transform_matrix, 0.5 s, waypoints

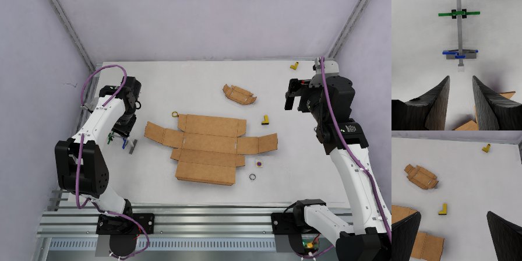R 339 -284 293, 94 4 -34, 5 -100 1, 85. L 304 320 126, 13 48 -87, 96 -27 -1, 29. Camera -167 21 946, 50 4 -87, 0 -100 -4
right matrix: 0.344 0.051 0.938 0.339 0.026 -0.999 0.044 -0.284 0.939 0.010 -0.345 0.293; gripper: 0.085
left matrix: 0.237 0.963 0.128 0.304 0.833 -0.269 0.484 0.320 0.501 -0.008 -0.866 0.126; gripper: 0.029

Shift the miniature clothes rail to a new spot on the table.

right matrix: 0.342 0.050 0.938 0.339 0.026 -0.999 0.044 -0.284 0.939 0.010 -0.343 0.293
left matrix: 0.230 0.966 0.118 0.307 0.833 -0.258 0.490 0.338 0.503 -0.014 -0.864 0.085; gripper: 0.030
